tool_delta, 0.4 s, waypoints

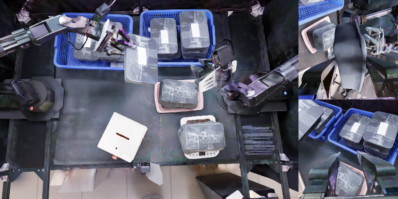R 168 676 264, -49 55 68, 85 12 52, 30. L -63 664 311, 89 43 -16, 44 -90 2, 49. Camera 952, 1 98 20, 100 -1 0

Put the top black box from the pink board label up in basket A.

R501500499500500500499 L508502501500502501457
